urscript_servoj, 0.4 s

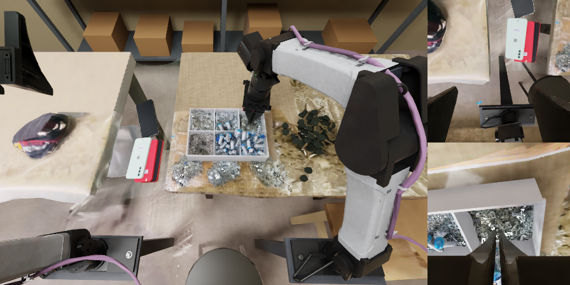R joints 24 127 103 -59 2 32, 387 -113 49, 13 1 -99, -14 -99 -3, 3. L joints 11 86 110 -86 6 10, 279 339 317, 47 -1 -88, -2 -100 0, 87. Camera 50 -3 571, 43 1 -90, 1 -100 -1
servoj([0.4225, 2.2250, 1.8053, -1.0240, 0.0422, 0.5604]) # right
rq_move(245) # right
servoj([0.1899, 1.4977, 1.9185, -1.5097, 0.1054, 0.1810]) # left
rq_move(0) # left

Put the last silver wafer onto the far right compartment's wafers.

servoj([0.4047, 2.2320, 1.7890, -1.0043, 0.0115, 0.5375]) # right
rq_move(255) # right
